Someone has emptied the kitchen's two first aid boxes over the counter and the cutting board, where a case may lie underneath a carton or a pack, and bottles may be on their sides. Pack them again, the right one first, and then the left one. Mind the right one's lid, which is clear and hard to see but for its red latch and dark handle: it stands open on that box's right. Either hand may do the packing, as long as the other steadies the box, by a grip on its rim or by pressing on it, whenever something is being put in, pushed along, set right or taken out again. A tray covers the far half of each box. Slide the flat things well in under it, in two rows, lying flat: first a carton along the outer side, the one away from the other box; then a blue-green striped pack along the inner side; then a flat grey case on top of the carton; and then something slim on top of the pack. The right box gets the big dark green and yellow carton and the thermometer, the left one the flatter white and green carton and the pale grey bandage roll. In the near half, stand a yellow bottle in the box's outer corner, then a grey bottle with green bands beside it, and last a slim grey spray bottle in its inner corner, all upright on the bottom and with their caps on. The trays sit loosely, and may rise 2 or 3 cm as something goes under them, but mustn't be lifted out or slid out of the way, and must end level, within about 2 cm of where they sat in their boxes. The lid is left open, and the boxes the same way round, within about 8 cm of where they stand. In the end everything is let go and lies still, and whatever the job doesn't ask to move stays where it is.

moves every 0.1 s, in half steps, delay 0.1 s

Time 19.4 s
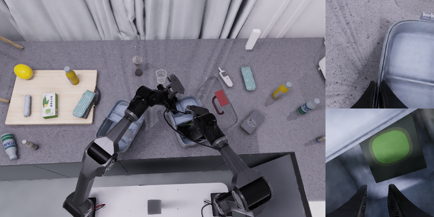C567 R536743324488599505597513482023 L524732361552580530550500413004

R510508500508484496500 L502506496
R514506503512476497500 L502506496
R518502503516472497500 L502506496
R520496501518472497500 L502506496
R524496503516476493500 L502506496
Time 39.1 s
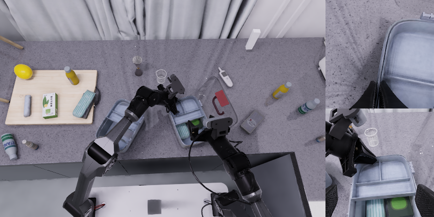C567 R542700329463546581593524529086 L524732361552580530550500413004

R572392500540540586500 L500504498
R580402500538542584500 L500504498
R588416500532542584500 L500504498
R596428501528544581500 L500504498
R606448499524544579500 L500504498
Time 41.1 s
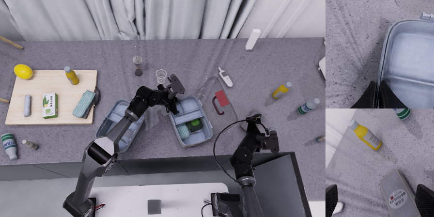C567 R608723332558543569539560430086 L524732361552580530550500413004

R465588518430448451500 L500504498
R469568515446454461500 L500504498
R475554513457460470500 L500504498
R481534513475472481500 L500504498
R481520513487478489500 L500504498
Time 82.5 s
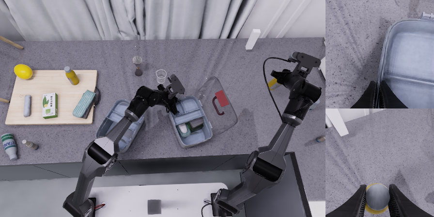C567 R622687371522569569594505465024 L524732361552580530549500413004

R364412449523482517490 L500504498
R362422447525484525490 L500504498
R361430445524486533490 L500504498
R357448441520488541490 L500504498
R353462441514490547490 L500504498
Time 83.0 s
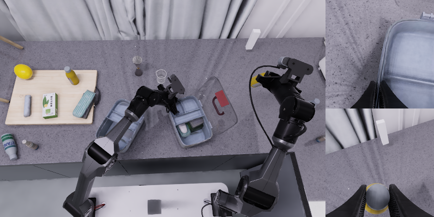C567 R595667358507557582595520477024 L524732361552580530549500413004

R357496439504490546490 L500504498
R365524441494488542490 L500504498
R383572444479484519490 L500504498
R398606449470480497490 L500504498
R420638456465474472490 L500504498
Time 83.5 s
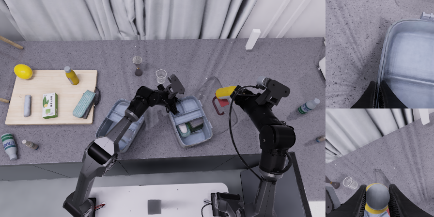C567 R566666341488555582590541486024 L524732361552580530549500413004

R434654461466470458490 L500504498
R449650469470468450490 L500504498
R459640478477468447490 L500504498
R470610491484472453490 L500504498
R478588499490478461490 L500504498
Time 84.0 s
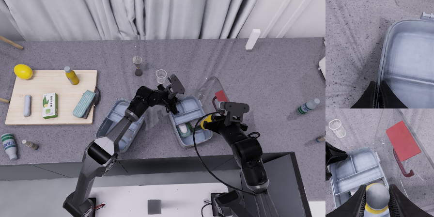C567 R553692328488573567599513503024 L524732361552580530549500413004

R488556507493488476490 L500504498
R495534514495494484490 L500504498
R499522516494498490490 L500504498
R501522518494500490490 L500504498
R501522518494500490490 L500504498
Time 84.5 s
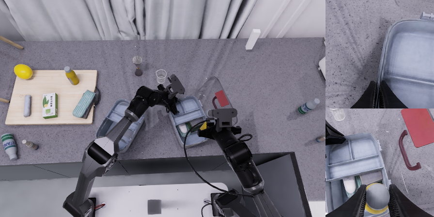C567 R551698326490575566599503511024 L524732361552580530549500413004

R499522518494500492490 L500504498
R499522516494500492490 L500504498
R499518512494500494490 L500504498
R500514508496500496490 L500504498
R500506502 L500504498
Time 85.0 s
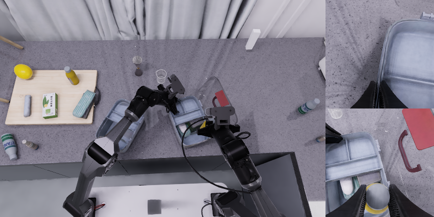C567 R550701328492576565599501511024 L524732361552580530549500413004

L500504498
L500504498
L500504498
L500504498
R500526500498502500490 L500504498
R500554500 L500504498
R500576500498504500490 L500504498
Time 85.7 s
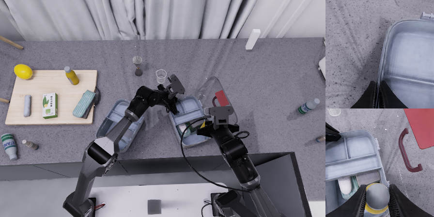C567 R551704328493577564599499511024 L524732361552580530549500413004

R498580500 L500504498
R498572500504506504490 L500504498
R498568500504506504490 L500504498
R500558498504506504490 L500504498
R502550498504506504490 L500504498
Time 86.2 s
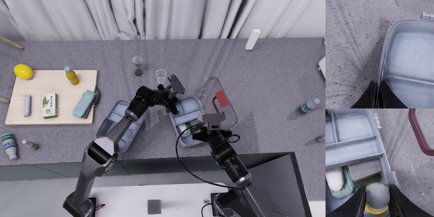C567 R550722328496578562600498509024 L524732361552580530549500413004

R502528498504504502490 L500504498
R502510496 L500504498
R504506494 L500504498
R504506492 L500504498
R506506492 L500504498
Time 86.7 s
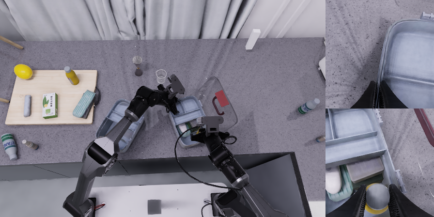C567 R550726329496577564600499508024 L524732361552580530549500413004

R506506492 L500504498
R506504494 L500504498
R504504494 L500504498
R504504496 L500504498
R504504496 L500504498
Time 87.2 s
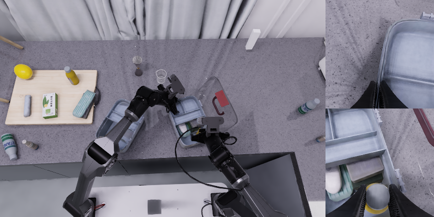C567 R550726329495576565600499508024 L524732361552580530549500413004

R504504496 L500504498
R504504496 L500504498
R502504496 L500504498
R502504498 L500504498
R502504498 L500504498
R502504498 L500504498
R502504498 L500504498
R502504498 L500504498
R502504498 L500504498
L500504498
L500504498
L500504498
R502502498498502500514 L500504498
R502502498498502500509 L500504498
R502502498498500500507 L500504498
R494494506 L500504498
R492490510506498504500 L500504498
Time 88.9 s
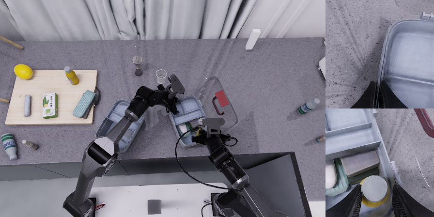C567 R552727327498579562600499506033 L524732361552580530549500413004

R494490510506498502500 L500504498
R494472502506486504500 L500504498
R494454494504474506500 L500504498
R492438492508464500523 L500504498
R488426493516458495523 L500504498
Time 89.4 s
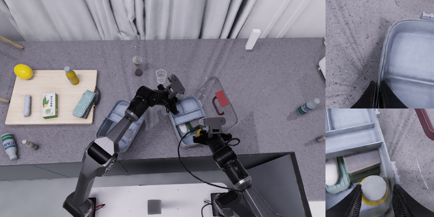C567 R552725327492579561599500513038 L524732361552580530549500413004

R490414496525456481512 L500504498
R492402498531454474500 L500504498
R514374509538466470500 L500504498
R535352518544478470500 L500504498
R569352529537504478500 L500504498
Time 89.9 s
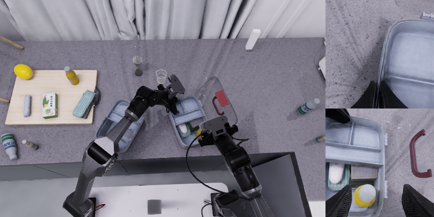C567 R553708327486570570590480538055 L524732361552580530549500413004

R594364537531524485500 L500504498
R622400542516548499500 L500504498
R638430549504562508500 L500504498
R648470551493568516500 L500504498
R654492552489570519500 L500504498
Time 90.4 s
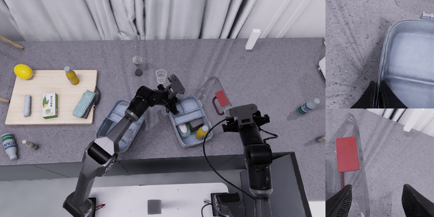C567 R577687334512561578594469510055 L524732361552580530549500413004

R654512548489566521500 L500504498
R652520544491562524500 L500504498
R650526539495556522500 L500504498
R648528537497552522500 L500504498
R646532537499548520500 L500504498
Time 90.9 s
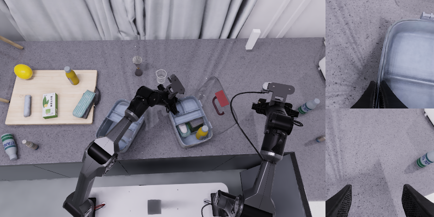C567 R614695344537575555592479466055 L524732361552580530549500413004

R644532535503544520500 L500504498
R643532533507538516500 L500504498
R641530533511534515500 L500504498
R639526533517530511500 L500504498
R638522535522528507500 L500504498
